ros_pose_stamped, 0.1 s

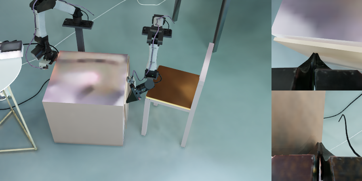R 207 -407 417, -18 13 -97, -21 -97 -9, 0. L 509 152 414, 39 -84 -37, -91 -29 -30, 0. Camera 1708 303 1802, -68 -6 -73, -12 99 4
right_pose: {position: {x: 0.2072, y: -0.4072, z: 0.4173}, orientation: {x: -0.989, y: 0.101, z: 0.097, w: 0.056}}
right_gripper: {position: 0.0000}
left_pose: {position: {x: 0.5094, y: 0.1520, z: 0.4135}, orientation: {x: 0.613, y: -0.555, z: 0.517, w: 0.221}}
left_gripper: {position: 0.0000}

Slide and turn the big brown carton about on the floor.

right_pose: {position: {x: 0.1631, y: -0.3535, z: 0.4313}, orientation: {x: -0.972, y: 0.143, z: 0.140, w: 0.127}}
left_pose: {position: {x: 0.5055, y: 0.1070, z: 0.4186}, orientation: {x: 0.554, y: -0.579, z: 0.532, w: 0.274}}
